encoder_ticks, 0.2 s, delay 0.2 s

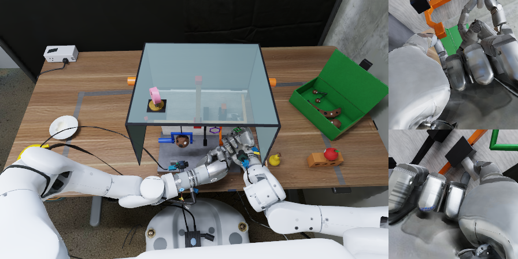R joints -38 -61 -78 -139 84 56 -58, 473 -128 194, 83 46 31, -33 -5 94, 12, tips -57 -154 227, -57 -173 227, -28 -145 132, -7 -147 129, 13 -153 122. L joints -10 37 135 -99 135 47 -18, 413 -89 91, 96 -28 -3, -25 -91 34, 0, tips -58 164 211, -61 171 214, -33 152 123, -12 153 120, 8 160 113. Camera 33 31 868, 51 -3 -86, -7 -100 0
1615,1355,1165,467,3003,2688,1384,12,-57,-154,227,-57,-173,227,-28,-145,132,-7,-147,129,13,-153,122,1938,2466,3585,927,3580,2587,1847,0,-58,164,211,-61,171,214,-33,152,123,-12,153,120,8,160,113

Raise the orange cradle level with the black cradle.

1615,1356,1165,467,3005,2684,1388,28,-62,-147,229,-59,-180,229,-28,-145,132,-7,-147,129,13,-153,122,1948,2460,3574,955,3576,2606,1847,0,-58,164,211,-61,170,214,-33,152,123,-12,153,120,8,160,113
